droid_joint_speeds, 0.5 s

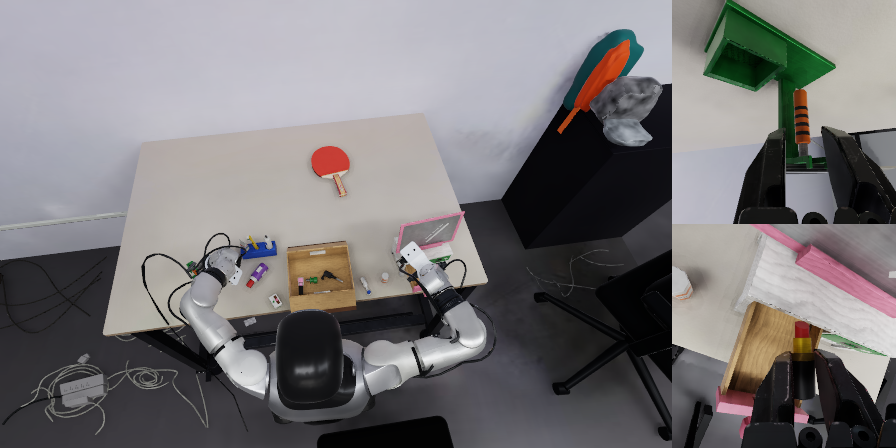R joints -54 -95 56 -12 64 58 11, 298 -307 109, 55 -10 -83, 46 -79 40, 15. L joints -91 57 -126 24 4 18 -59, 344 346 74, 20 62 -76, -95 31 1, 23. Camera -134 -40 1051, 54 -2 -84, -5 -100 -1

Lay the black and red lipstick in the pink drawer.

[0.06, 0.00, 0.02, 0.04, 0.02, -0.07, -0.07, 1.00, 0.00, 0.00, 0.00, 0.00, 0.00, 0.00, 0.00, 0.71]
